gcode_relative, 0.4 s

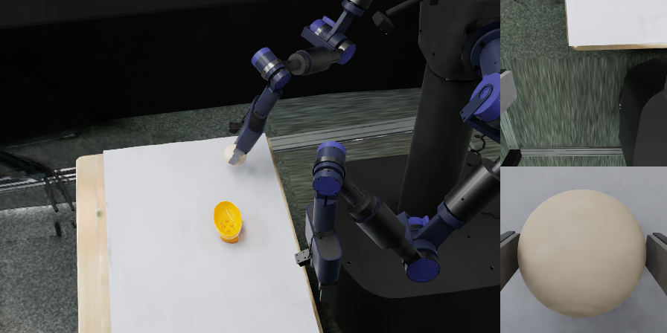R 512 -132 76, 39 -13 -91, -33 -94 0, 71. L 412 478 224, -1 0 -100, -1 -100 0, 90. Camera 740 1512 1598, -12 -71 -69, -99 16 0

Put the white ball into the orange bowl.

T1 G91 G1 X20.4 Y144.2 Z18.7 A2.7 B-5.3 C19.2 S64.8
